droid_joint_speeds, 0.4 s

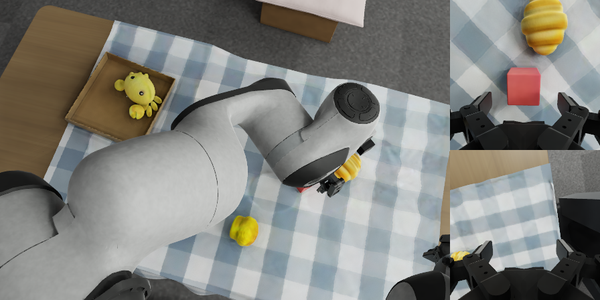R joints -8 -29 -6 -157 -4 128 48, 350 -338 243, 0 0 -100, -97 24 0, 85. L joints -23 41 -16 -94 14 133 -45, 548 -157 79, -1 0 -100, -70 -72 1, 85. Camera 267 -35 903, 33 8 -94, 24 -97 0

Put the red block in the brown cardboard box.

[0.00, 0.00, 0.00, 0.00, 0.00, 0.00, 0.00, 0.00, -0.01, 0.05, 0.02, -0.04, 0.01, 0.09, -0.01, 0.00]
